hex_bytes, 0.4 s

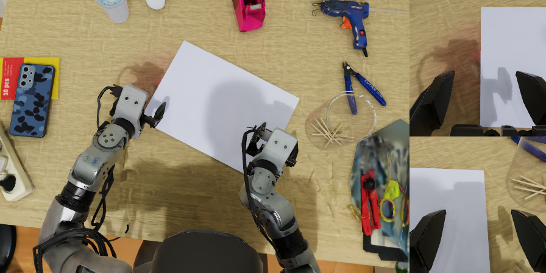R 184 800 133, 40 53 75, 88 0 -47, 67. L -105 800 213, 38 58 72, 89 -1 -46, 67. Camera 844, 2 99 16, 100 -2 0

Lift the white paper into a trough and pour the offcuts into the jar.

87C7597228048087FA00B8627FF71D8087FE80F017
